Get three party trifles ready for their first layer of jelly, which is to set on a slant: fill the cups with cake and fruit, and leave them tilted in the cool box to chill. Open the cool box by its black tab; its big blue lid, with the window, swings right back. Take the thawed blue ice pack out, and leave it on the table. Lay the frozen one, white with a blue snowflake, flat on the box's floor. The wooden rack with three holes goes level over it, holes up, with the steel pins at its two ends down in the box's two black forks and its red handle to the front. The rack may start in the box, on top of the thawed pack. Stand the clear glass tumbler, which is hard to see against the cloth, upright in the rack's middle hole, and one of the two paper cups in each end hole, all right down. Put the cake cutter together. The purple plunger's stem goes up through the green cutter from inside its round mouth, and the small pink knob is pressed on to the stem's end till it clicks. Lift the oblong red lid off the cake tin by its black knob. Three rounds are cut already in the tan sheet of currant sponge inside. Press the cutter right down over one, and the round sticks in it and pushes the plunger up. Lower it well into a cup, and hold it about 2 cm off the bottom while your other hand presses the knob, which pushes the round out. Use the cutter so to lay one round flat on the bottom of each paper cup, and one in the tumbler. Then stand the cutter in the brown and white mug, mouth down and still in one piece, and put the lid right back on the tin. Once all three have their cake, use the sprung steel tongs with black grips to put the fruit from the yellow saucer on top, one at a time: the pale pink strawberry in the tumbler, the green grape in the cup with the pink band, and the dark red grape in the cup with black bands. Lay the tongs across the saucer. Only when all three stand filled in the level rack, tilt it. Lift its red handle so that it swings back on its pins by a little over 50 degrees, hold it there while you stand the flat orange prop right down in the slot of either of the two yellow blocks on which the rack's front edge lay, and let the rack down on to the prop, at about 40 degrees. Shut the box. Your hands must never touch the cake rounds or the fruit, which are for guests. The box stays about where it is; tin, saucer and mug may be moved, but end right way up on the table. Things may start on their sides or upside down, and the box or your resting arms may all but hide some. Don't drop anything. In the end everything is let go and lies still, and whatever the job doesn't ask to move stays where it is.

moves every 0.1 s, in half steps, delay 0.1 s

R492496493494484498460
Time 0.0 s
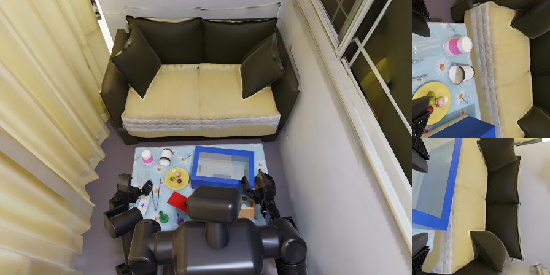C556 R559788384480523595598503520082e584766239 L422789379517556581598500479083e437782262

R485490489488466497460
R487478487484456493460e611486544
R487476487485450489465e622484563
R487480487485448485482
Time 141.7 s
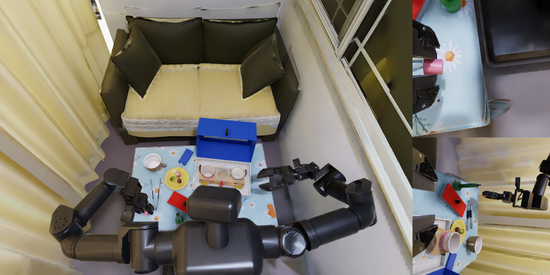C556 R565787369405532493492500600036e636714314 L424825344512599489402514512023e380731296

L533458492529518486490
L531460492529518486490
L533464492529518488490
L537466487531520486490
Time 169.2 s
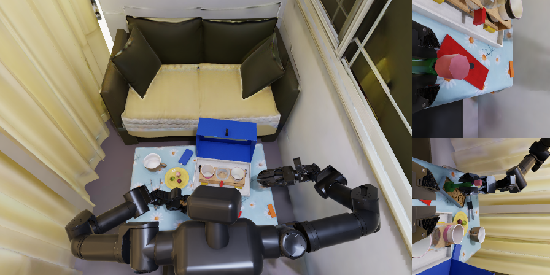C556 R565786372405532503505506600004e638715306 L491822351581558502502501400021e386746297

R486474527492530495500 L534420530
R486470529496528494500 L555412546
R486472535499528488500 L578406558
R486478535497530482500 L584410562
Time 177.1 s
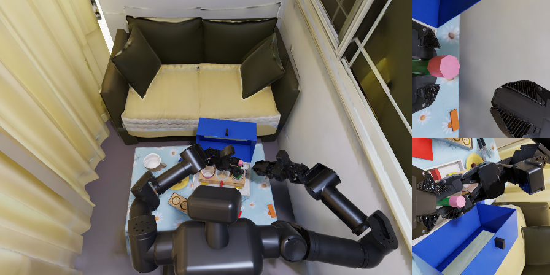C556 R562782387431557545555501583000e640723284 L552801396581559503504500400020e438758341

R494496496 L498454502
R494498496 L500466502
R494496496 L500484500
R494496496 L500494498e494492504
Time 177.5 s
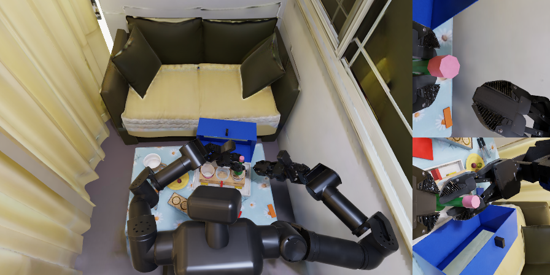C556 R562782387431557545555501583000e639723284 L552794397581559503504500400021e437755343

R496498498 Le494494504
R496498498
R496498498
R496498498
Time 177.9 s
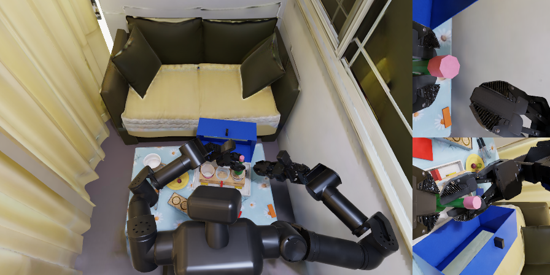C556 R562782387431557545555501584000e639723284 L552793396581559503504500400021e436754343

R496498498
R496498498
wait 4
L477490488
L455482479
L422478466
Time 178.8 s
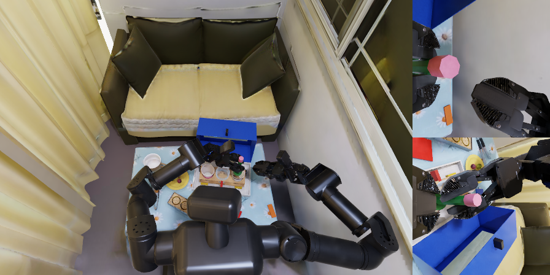C556 R562781387431557545555501584000e639723284 L550792395581559503503500400021e433754342

L403480453
L388492446
L386502444
L386518442e404504413
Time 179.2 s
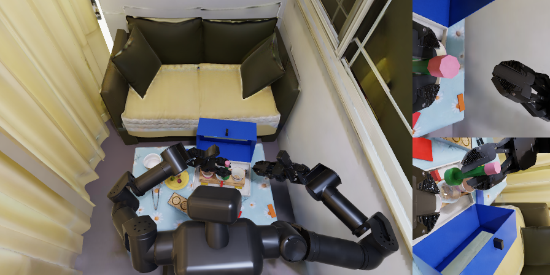C556 R562781387431557545555501584000e639723283 L527789384581559503503500400021e413753331

L388528442500502500490e410500405
L390544444
L392554446
L395566447
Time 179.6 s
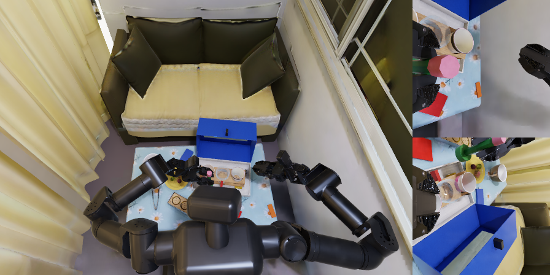C556 R562781387431557544555501584000e639723283 L508794375581558502502501400021e397751316

L399572447
L405578451
L409580454e472482436
L429572461e485494453
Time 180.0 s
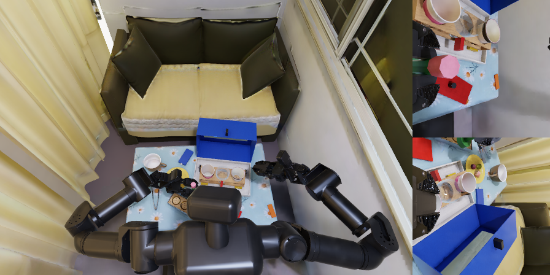C556 R562781387431557544555501584000e639723283 L487809364581558502502502400021e387745300

L442566468
L459548479
L467538482
L485520489
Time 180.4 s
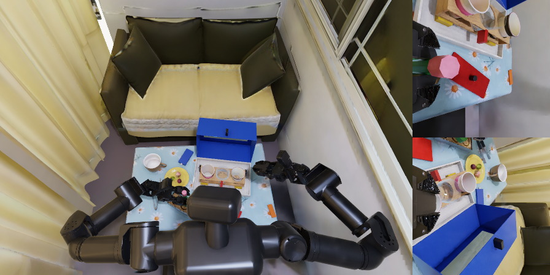C556 R562781387431557544555501584000e639723283 L479818360581558502502501400021e385744294

L492512493
L498504496
L498504496
L498504498
L498504498
L498504498
L498504498
L498504498
L498504498
L500504498
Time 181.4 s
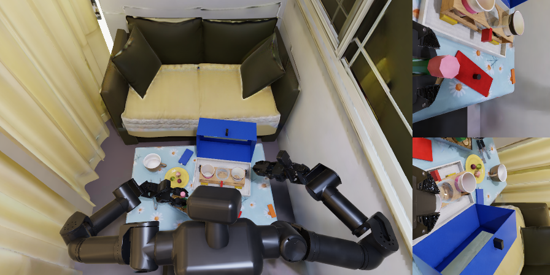C556 R562781387431557544555501584000e639723283 L478819359581559502502500400021e385744294

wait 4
L500504498
L500508496
L500512496
L498512496500500498490
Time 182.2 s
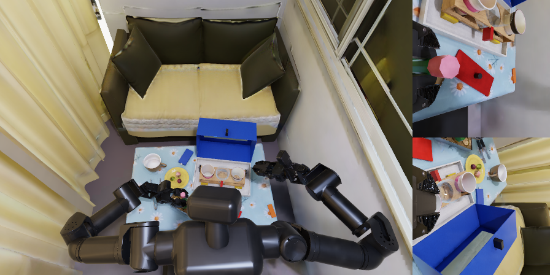C556 R562781387431557544555501584000e639723283 L478821359581559502502500400021e385745294

L498512496
L498510496
L500504498
hold
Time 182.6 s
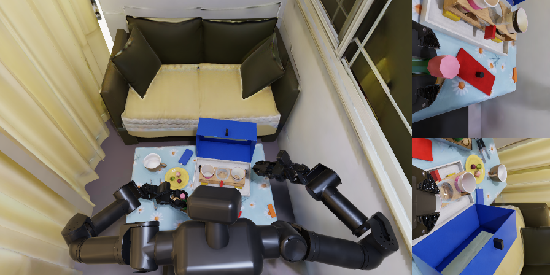C556 R562781387431557544555501584000e639723283 L478822358581558502502500400021e385745293

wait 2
L502502502
L502504504
L500504504
L500502502
L500502502
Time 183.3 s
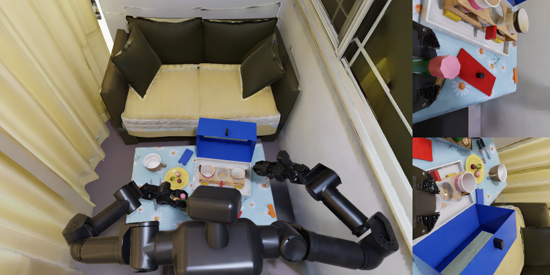C556 R562781387431557544555501584000e639723283 L478823358582558502502500400021e386746294

L500504502
L500504502
L500504500
L500506500
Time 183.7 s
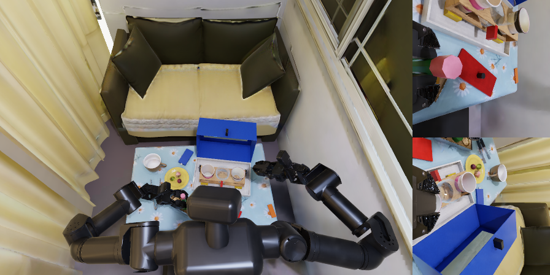C556 R562781387431557544555501584000e639723283 L478824358582558502502500400021e386747294

L500510502
L500512500
L500512500
L500512500
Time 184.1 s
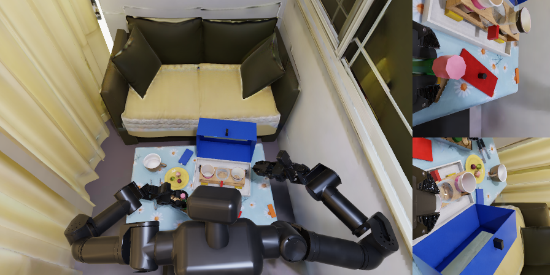C556 R562781387431557544555501584000e639723283 L478826359582558502502500400021e386748294

L500512500
L500510500
L500508500
L500500500
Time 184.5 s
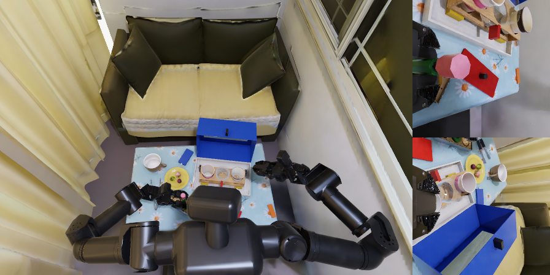C556 R562781387431557544555501584000e639723283 L478827359582557502502501400021e387749294

L500500500
hold
hold
hold
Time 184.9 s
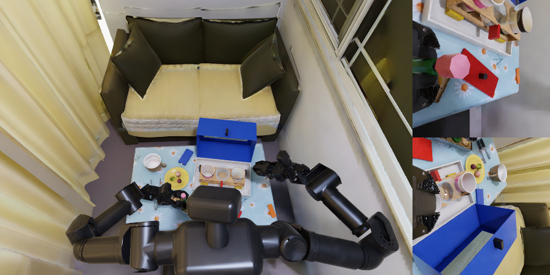C556 R562781387431557544555501584000e640723284 L478827359582558502502500400020e387748294

R480494503 L498478500
R460488505 L498454500
R435486505 L506432506502500498490
R423490507 L511426513
R427500505 L534414530502496496490
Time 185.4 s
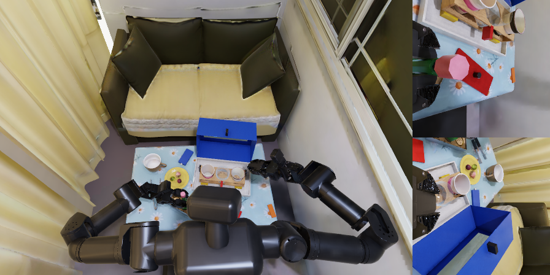C556 R551779388431557545556501583000e640719292 L479817359582558502503499400021e385744295

R440508504 L555406548504494496490
R458512501 L576402559504494494490
R468512500 L584406566504494494490
R482508499 L589416570504496494490e552556566
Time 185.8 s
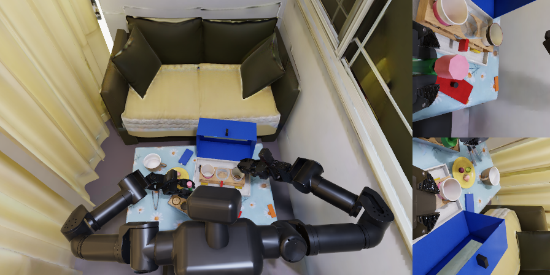C556 R542780389431557545555501584000e639713301 L490803367582556505507499400021e387745300

R494504498 L593422573e567558579
L601438577
L602452583
L601480575500504500490
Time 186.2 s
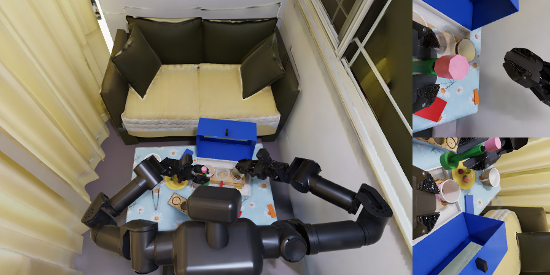C556 R540781389431557544555501584000e639712303 L508791381583555507509500400021e400755315

L597496571500506502490
L580512560502506504490
L565518549502506504490
L544518535
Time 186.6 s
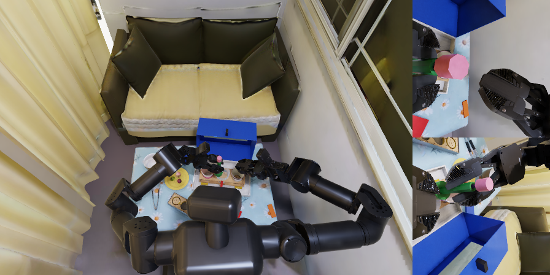C556 R540781389431557544555501584000e639712303 L525792394582557505506500400021e416758331

L534514526502502502490e543506521
L517506513e526506508
L508498505
L500496502
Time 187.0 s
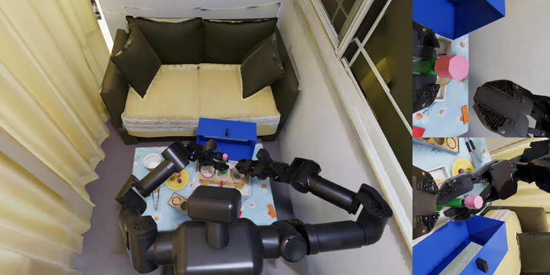C556 R540781389431557544555501584000e639712303 L531794398581558504504501400021e424759335

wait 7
L502514502
L504528504
L502542502
L500546498
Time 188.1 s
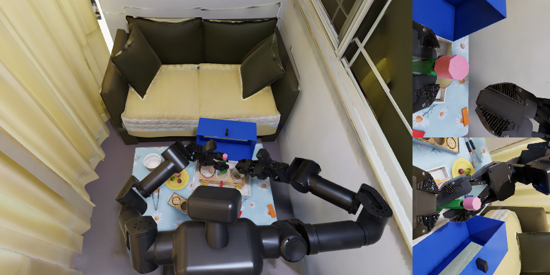C556 R540781389431557544555501584000e639711304 L531797399582557504504501400021e424759334

R479502515 L500546498
R458502529 L500546498
R449506541 L500544498
R447508546502500498500 L500544498
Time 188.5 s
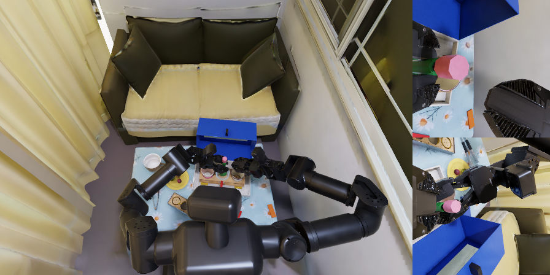C556 R533781393431557544554501584000e635706314 L531806399582557504504501400021e426762333

R455516541 L500540496
R466526534 L500538496
R484536521 L500524498
R497536512 L500512498
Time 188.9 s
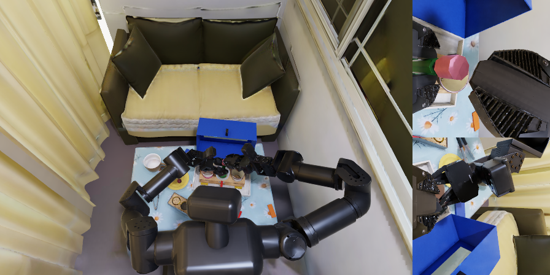C556 R525785398430557544554500584000e629703326 L531812399582558504504501400021e427763332

R505524508
R506510506
R504500506
R504500506
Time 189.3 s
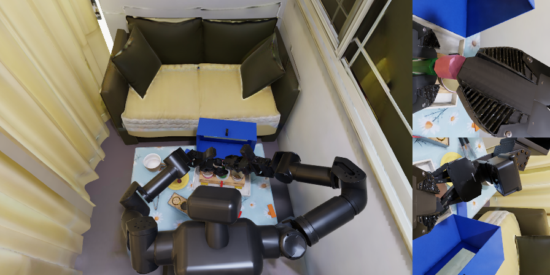C556 R525788398431557544554500584000e628704328 L532813399582558504504501400021e427764332

R504500506
R504500506
R504500506
R502500506
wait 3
R500510502
R500516502
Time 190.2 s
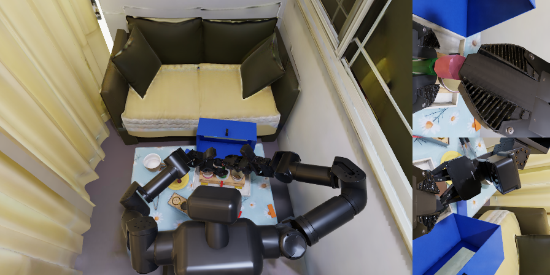C556 R525788399431557545554500584000e628704329 L532813399582558504504501400021e427764332

R502520500
R502514498
R502514498
R502518498
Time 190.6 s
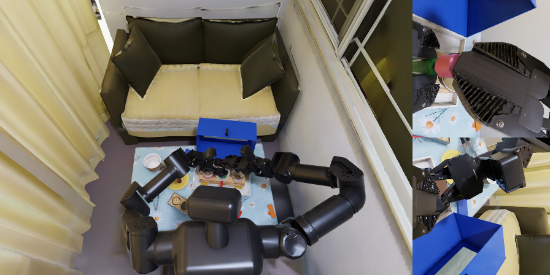C556 R525790400431556545554500584000e627705330 L532813399581558504504501400021e427764332

R502522498
R502518498
R502510498
R502506500
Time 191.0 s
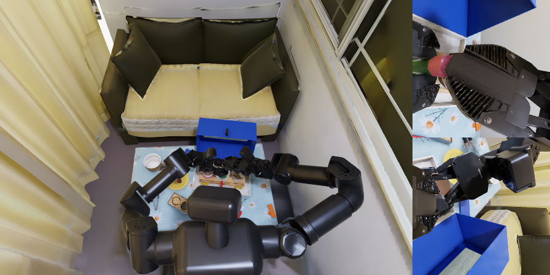C556 R525793399431557545554500584000e627706331 L532813399582558504504501400021e427764332

hold
hold
hold
R502478496
R504454494
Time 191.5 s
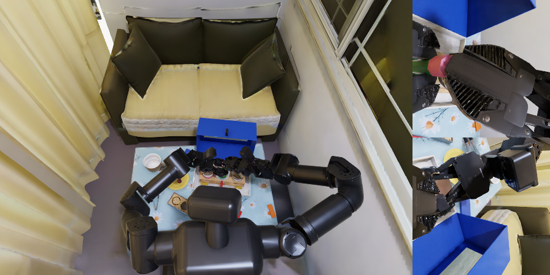C556 R526793400431557545554500584000e627706329 L532813399582558504504501400021e427764332

R526442476
R549446457
R557460454 L500478500
R547464459 L498456500
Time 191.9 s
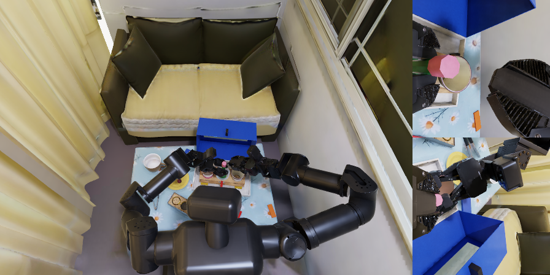C556 R536784394432557545555500584000e634706316 L532812398582558504504500400021e427763332

R532472468 L498434504
R522476475 L498428504
R505486484 L498432502
R496490494 L498438502
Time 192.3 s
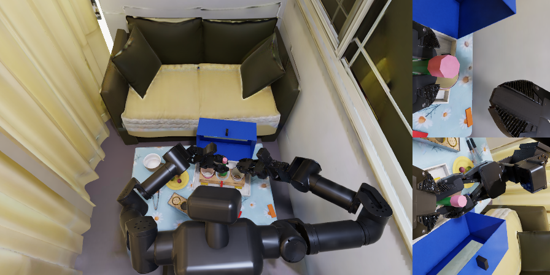C556 R542781390432557545555500584000e639711303 L532800399582558504504501400021e425760334

R492494495 L496454502
R492494495 L498464502
R492494495 L498484502
R492494495 L498494502
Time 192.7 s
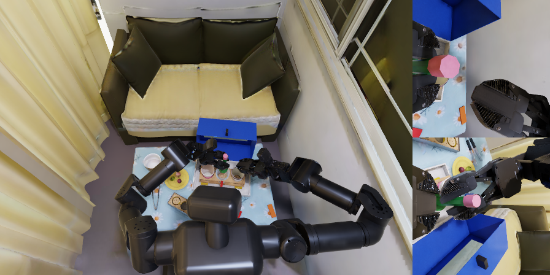C556 R542780390431557545555500584000e639712303 L532791399582557504504501400021e424758336

R494494496
R496496498 Le506506496
Le506506496
hold
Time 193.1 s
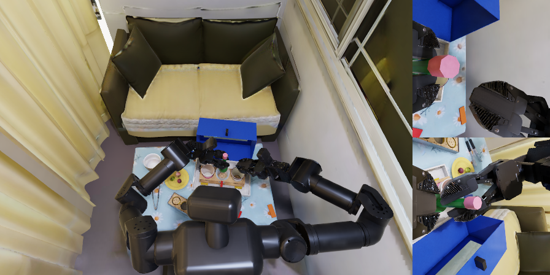C556 R541780389431557545554500584000e639712302 L531791399582558504504501400021e424758336

L500504496
L500504498
hold
hold
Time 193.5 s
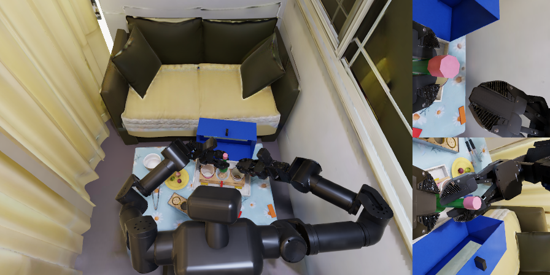C556 R541780389431557545554500584000e639712302 L531791399582558504504501400021e423758335

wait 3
L475492486502506504490
L452482475506510506490
L416478462511514511490
L395480451511518513490
L381496448507516513490
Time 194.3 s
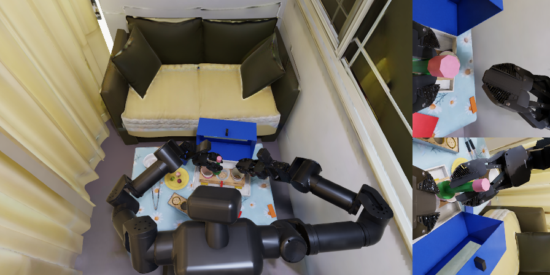C556 R541780389431557545554500584000e639712302 L517788391578563498494505400021e413755330

L380510445503512508490
L382534442498506504490e424492416
L386550442e432494407
L394566444492496497490
